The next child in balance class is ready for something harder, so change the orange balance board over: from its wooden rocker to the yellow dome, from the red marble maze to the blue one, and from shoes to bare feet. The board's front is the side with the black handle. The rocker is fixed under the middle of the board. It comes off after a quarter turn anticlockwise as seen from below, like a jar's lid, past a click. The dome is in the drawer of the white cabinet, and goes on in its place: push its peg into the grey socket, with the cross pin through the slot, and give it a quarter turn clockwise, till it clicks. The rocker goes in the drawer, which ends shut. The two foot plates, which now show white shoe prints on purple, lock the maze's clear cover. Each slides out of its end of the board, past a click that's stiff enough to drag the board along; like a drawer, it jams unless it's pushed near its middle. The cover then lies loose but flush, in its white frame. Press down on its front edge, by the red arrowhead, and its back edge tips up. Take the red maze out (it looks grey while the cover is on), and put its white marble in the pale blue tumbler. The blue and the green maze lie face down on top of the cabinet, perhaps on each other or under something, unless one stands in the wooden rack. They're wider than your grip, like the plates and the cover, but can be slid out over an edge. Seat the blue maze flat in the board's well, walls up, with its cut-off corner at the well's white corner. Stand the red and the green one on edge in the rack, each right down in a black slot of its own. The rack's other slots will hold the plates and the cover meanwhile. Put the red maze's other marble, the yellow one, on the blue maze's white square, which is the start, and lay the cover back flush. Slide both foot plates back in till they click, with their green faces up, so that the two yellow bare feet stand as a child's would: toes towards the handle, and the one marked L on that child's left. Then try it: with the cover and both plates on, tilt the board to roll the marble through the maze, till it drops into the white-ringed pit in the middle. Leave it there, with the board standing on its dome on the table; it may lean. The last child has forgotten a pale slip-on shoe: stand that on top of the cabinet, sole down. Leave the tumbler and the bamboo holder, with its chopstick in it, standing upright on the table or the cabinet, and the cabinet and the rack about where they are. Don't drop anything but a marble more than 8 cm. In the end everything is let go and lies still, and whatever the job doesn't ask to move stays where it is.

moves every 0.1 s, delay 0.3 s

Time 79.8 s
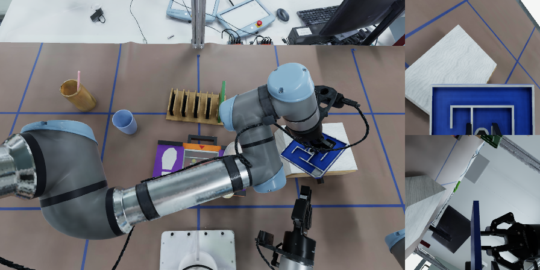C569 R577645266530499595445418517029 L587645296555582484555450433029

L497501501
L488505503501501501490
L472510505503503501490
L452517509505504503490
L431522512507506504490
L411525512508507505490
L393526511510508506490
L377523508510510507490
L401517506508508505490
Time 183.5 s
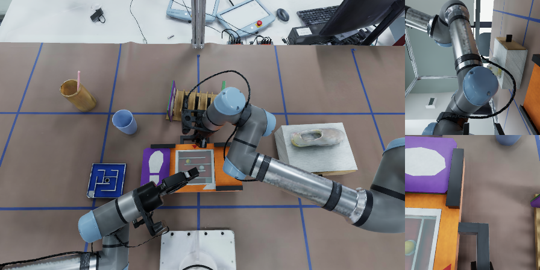C569 R495695320466594498493500600015 L500650278588501548499600500036

hold
R500490500
R500480500
R503471501
R506465503499499500490
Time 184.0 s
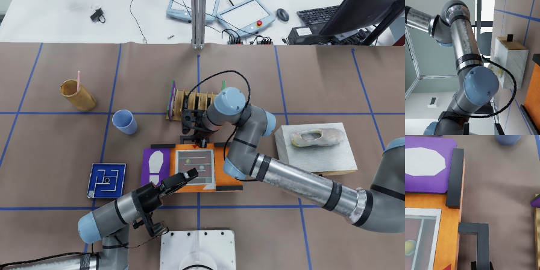C569 R495695320466594498493500600015 L500650277587501549499600500036

R513463505499497501490
R518464506499494501490
R525466507499492501490
R531468508499490501490
R535469509498489501490
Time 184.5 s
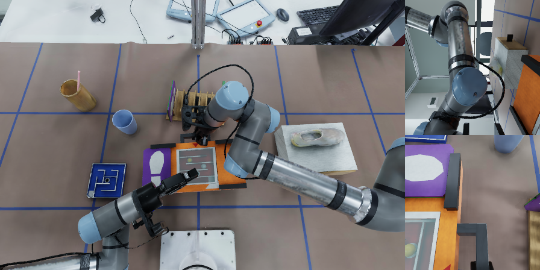C569 R496688320466594497493500600016 L500650277587501549499600500036

R537469510498488501490
R539470511498488501490
R539470511498488501490
R539470511498488501490
R540470511498488501490
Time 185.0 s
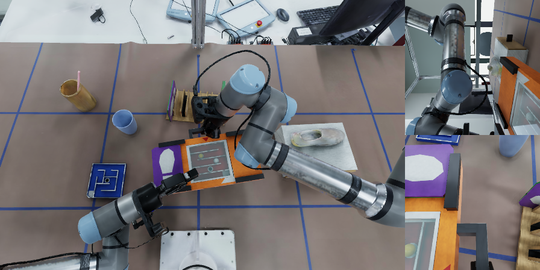C569 R505678322466594492482502598016 L500650277587501549499600500036

R540470511498487501490
R540470511498487501490
R540469511498487501490
R540469510498487501490
R540469510498488501490
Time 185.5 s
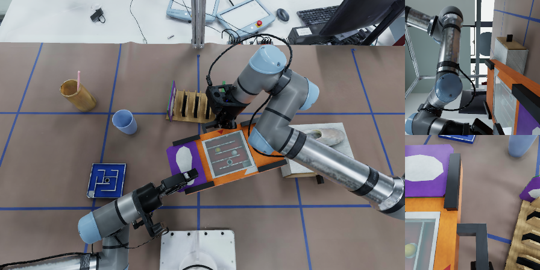C569 R516670325466593486471504596016 L500650277587501549499600500036

R540470510498488501490
R530477508498491500490
R521484506499494500490
R512490504499496500490
R506494502
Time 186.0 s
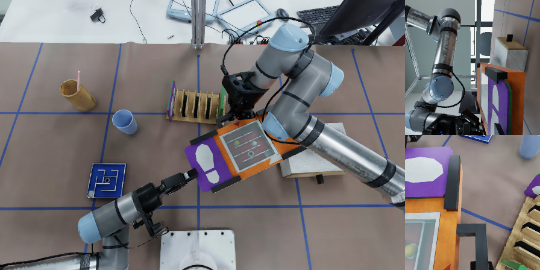C569 R529661328468592479457506590016 L500650277587501549499600500036

R503496502
R502497501
R501498501
hold
hold
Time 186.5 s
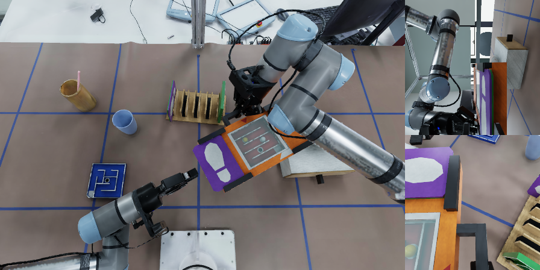C569 R533658329469592476453507588016 L500650277587501549499600500036

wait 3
L504503502501500498500
L507506503501500497500
L510509504501499496500
L512511506502499495500
L515510507501499495500
L518508509501500496500
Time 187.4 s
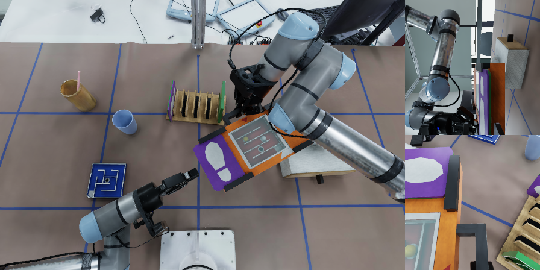C569 R533657330469592476453507588016 L500650278587499549500600501036

L516506508501500497500
L518504509
L518502510
L520501511
L517500509
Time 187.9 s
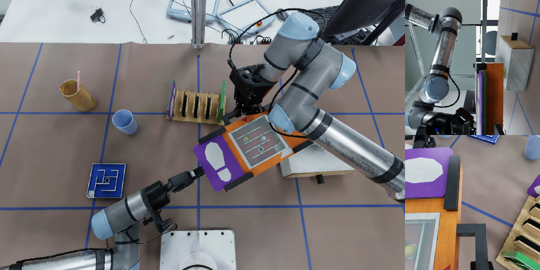C569 R533657330469592476453507588016 L505653280587495549505600502036

L513500507
L508500504
L504500502500500500464
L502500501500500500464
L501500501500500500464
